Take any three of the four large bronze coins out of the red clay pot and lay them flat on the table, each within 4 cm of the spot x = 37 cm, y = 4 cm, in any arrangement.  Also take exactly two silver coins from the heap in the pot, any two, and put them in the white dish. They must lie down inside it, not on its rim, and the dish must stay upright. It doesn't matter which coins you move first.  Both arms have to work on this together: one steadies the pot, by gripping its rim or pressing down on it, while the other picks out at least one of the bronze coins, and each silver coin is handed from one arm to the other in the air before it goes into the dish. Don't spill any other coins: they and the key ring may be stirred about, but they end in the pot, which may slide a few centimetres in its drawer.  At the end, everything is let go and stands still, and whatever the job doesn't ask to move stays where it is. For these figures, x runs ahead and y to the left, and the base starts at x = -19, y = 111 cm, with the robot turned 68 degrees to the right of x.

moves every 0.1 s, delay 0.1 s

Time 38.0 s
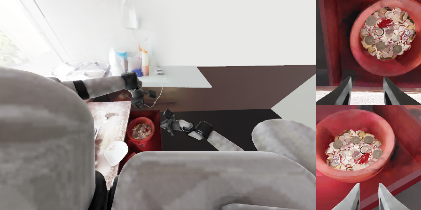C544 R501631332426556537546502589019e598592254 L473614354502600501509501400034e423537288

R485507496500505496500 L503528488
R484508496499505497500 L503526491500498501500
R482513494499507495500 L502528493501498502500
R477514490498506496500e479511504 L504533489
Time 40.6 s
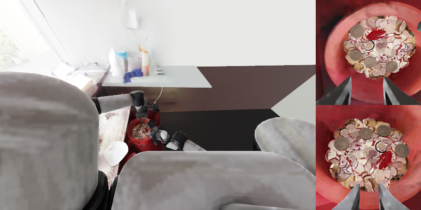C544 R486646330437563544557499582019e581601257 L475631348500600500512499401034e425547289

hold
hold
R502506499
R502508499
R502506498
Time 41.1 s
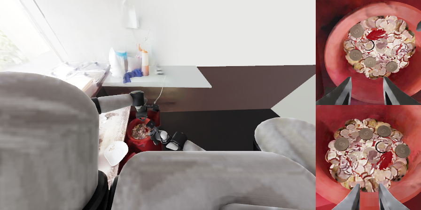C544 R486647330436563545557499582019e581601256 L475631348500600500512499401034e425547289

R502504499
R502505498
R502505498
R502506498
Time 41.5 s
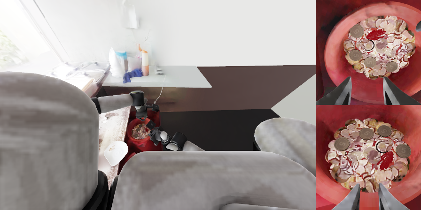C544 R486647330436562545557499582019e581601256 L475631348500600500512499401034e425547289

R503507498
R503507498
R503507498
R503507497
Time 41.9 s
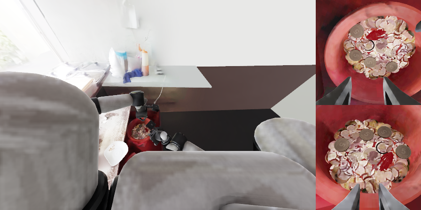C544 R485647330436562545557499582019e581601256 L475631348500600500512499401034e425547289

R504508497
R503508497
R504508497
R504508497498500498500 L487506497499504501500
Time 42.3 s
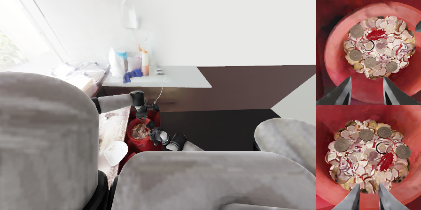C544 R485647330435561545557499582019e581601256 L475631348500600500512499401034e424547288

R504508497498500498500 L473511493499508502500
R504508497 L463516489497510503500
R504508497498500498500 L471513491497506502500
R504509497498500498500 L486521494498503501500
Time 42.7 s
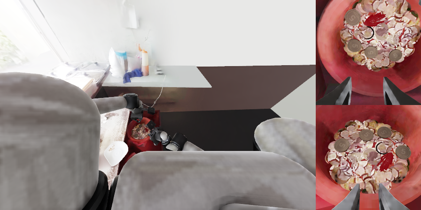C544 R485647330435561545557499582020e581601256 L465635347497600499501499400034e422546285

R504509497498500498500 L495531496
R504509497498500498500 L498538495
R504509497498500498500 L500526495
R504508497 L502521497
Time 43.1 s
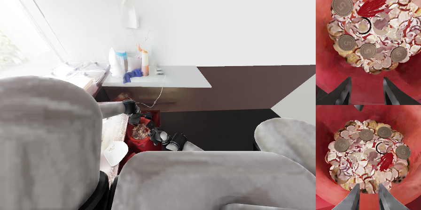C544 R485647330435561545557499582020e581601256 L462647345496600497501497400034e422550285

R504508497 L503519500
R504508497498500498500 L503519499
R504508497498500498500 L503516499
R504508497498500498500 L503511502
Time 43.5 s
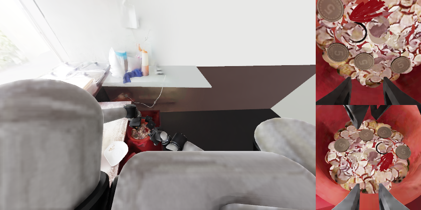C544 R485647330435561545557499582020e581601256 L462654344496600497500497400034e424554285

R504508497 L503509502
R504508497498500498500 L502508501
R504508497498500498500 L502508501
R504508497498500498500 L502508501
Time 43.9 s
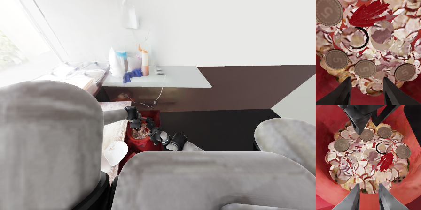C544 R485647330435561545557499582020e581601256 L462657345496600497500497400034e425557286

R504508497 L502507501
R504508497 L502505501
R504507497 L502502501
R504507497 L502500501
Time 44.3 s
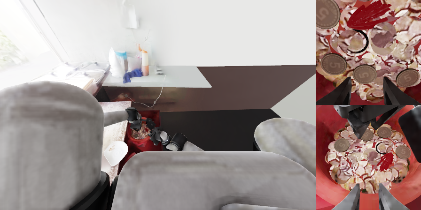C544 R485647330435561545557499582020e581601256 L462659345496600497500497400034e425558286

R504507497498500498500 L502499502
R504507497 L502499502
R504507497 L502499501
R504507497 L501500500
R504507497498500498500
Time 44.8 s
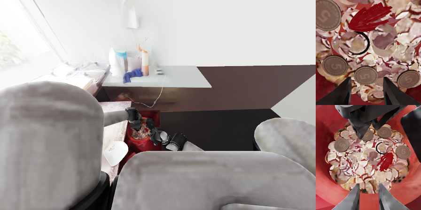C544 R485647330435561545557499582020e581601256 L463659345497600497500497400034e425558286

R504507497498500498500
R504507497
R504507497
R504507497498500498500 L498502501500501500500
R504507497 L497505501
R504507497 L496506500
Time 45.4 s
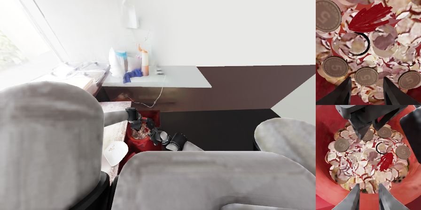C544 R485647330435561545557499582020e581601256 L462660345497600497499497400034e426559286

R504507497 L498505500
R504507497498500498500 L499505500
R504507497 L500505501
R504507497 L501503500
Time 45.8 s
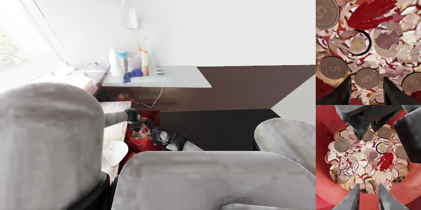C544 R485647330435561545557499582020e581601256 L461662345497600497499497400034e426560286

R504507497
R504507497
R504508497498500498500
R504508497
R504508497
R504508497498500498500
R504508497
R504508497 L500500500500500500489
R504509497498500498500 L500500500500500500489
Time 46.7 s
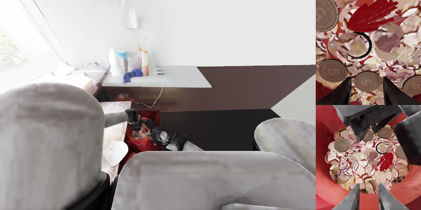C544 R485647330435561545557499582020e581601256 L462663345497600497499497400028e426560286

R504509497498500498500 L500499500500500500493
R504509497498500498500
R504509497498500498500
R504508497498500498500
R504508497 L500497499500500500506
R504508497 L500494500
R504508497 L502486499
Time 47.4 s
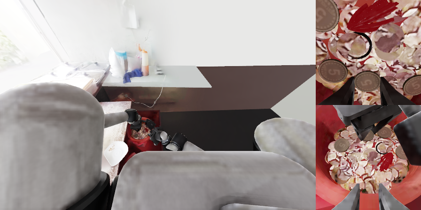C544 R485647330435561545557499582020e581601256 L462662345497600497499497400027e426559286

R504508497498500498500 L505478499
R504508497 L503472499
R504508497498500498500 L500473495
R504507497498500498500 L498484494
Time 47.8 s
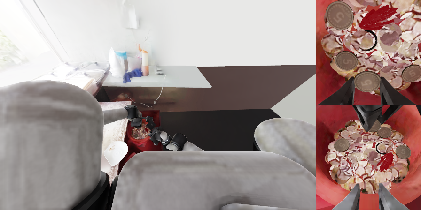C544 R485647330435561545557499582020e581601256 L463652347498600500498500400027e424555286

R504507497 L498494496
R504507497498500498500 L499500494
R504507497 L500501494
R504507497498500498500 L500501494
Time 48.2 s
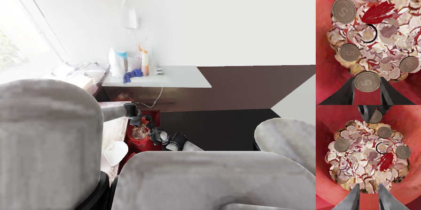C544 R485647330435561545557499582020e581601256 L463651348497600500498500400027e423554285

R504507497 L500501494
R504507497498500498500 L500500495
R504507497498500498500 L501499498
R504507497498500498500
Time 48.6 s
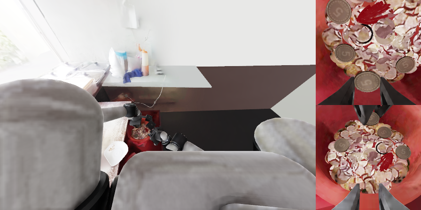C544 R485647330435561545557499582020e581601256 L463651346497600498499498400027e423553285

R504507497498500498500
R504507497
R503507497 L500477500
R503507497 L500455499
R503506497 L498439505
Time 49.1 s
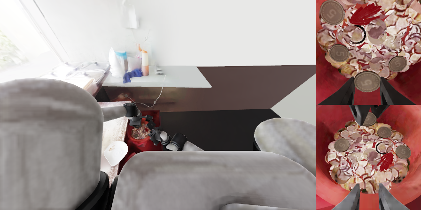C544 R485647330435562545557499582020e581601256 L464641344498600496498496400027e421547284

R504507497 L495439507
R504506497 L491442506
R504506497 L488443506
R504507497 L475460508
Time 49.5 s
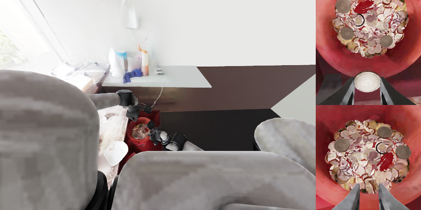C544 R485647330436562545557499582020e581601256 L462623344497600495499495400027e418536281

R504507497 L467474513503500501500
R504507497 L464485510
R504507497 L462492509
R504507497 L461494512
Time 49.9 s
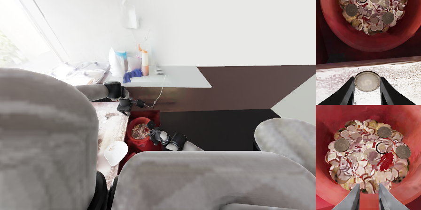C544 R485647330436562545557499582020e581601256 L448615348497600498498498400027e415529275

R504507497 L460497510
R504507497 L460499508
R504508497 L460499509
R504508497 L461498510501499501500
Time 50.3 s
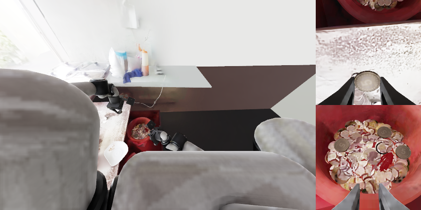C544 R485647330436562545557499582020e581601256 L435615351496600498498498400027e414527273

R504508497 L461498509
R504508497 L462499509
R504508497 L460498509
R504508497 L461498509
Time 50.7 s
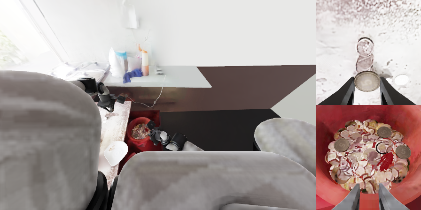C544 R485647330436562545557499582020e581601256 L419615355497600498499498400027e413528273

R504508497 L460498509
R504508497 L460498509502501501500
R504509497 L462501509
R504509497 L465505509
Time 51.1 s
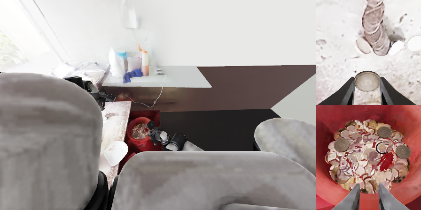C544 R485647330435562545557499582020e581601256 L403615358496600499499499400027e413530274

R504509497 L468506508
R504508497 L481504505
R504508497 L492510503
R504508497 L497514503
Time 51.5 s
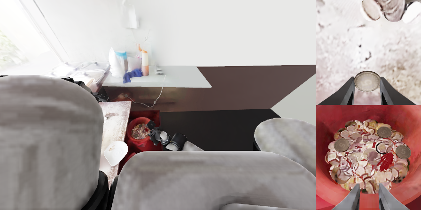C544 R485647330435562545557499582020e581601256 L396617359496600499500499400027e414534276

R504508497 L496517502
R504508497 L497513503
R504508497 L497508505
R504508497 L497506505
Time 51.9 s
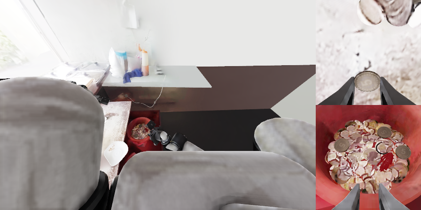C544 R485647330435562545557499582020e581601256 L395624359496600498500498400027e414537278

R504508497 L496506504
R504508497 L497504503
R504508497 L498504503
R504508497 L499504504
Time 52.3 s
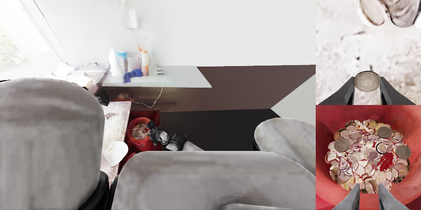C544 R485647330435562545557499582020e581601256 L395626359496600498500498400027e415539278

R504508497 L498504504
R504509497 L498502503502501501514
R504509497 L498500503502500501508
R504509497 L498500502
